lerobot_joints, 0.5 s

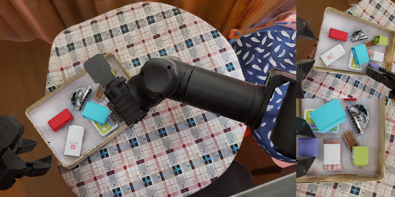R joints -33 -6 55 -70 -91 54 -62, 366 41 50, 12 6 -99, 31 -95 -2, 38. L joints -47 81 -80 -121 47 41 -16, 320 269 136, 17 -30 -94, -87 -50 0, 44. Camera 155 52 970, 24 -8 -97, -34 -94 0
{"right_j1.pos": -32.9, "right_j2.pos": -6.0, "right_j3.pos": 55.3, "right_j4.pos": -70.1, "right_j5.pos": -90.8, "right_j6.pos": 54.3, "right_j7.pos": -61.9, "right_grip.pos": 35, "left_j1.pos": -47.2, "left_j2.pos": 80.8, "left_j3.pos": -80.1, "left_j4.pos": -121.2, "left_j5.pos": 46.6, "left_j6.pos": 41.4, "left_j7.pos": -15.8, "left_grip.pos": 41}

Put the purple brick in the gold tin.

{"right_j1.pos": -34.6, "right_j2.pos": -6.2, "right_j3.pos": 59.6, "right_j4.pos": -66.9, "right_j5.pos": -89.8, "right_j6.pos": 51.3, "right_j7.pos": -57.9, "right_grip.pos": 0, "left_j1.pos": -47.2, "left_j2.pos": 80.8, "left_j3.pos": -80.1, "left_j4.pos": -121.2, "left_j5.pos": 46.6, "left_j6.pos": 41.4, "left_j7.pos": -15.8, "left_grip.pos": 41}
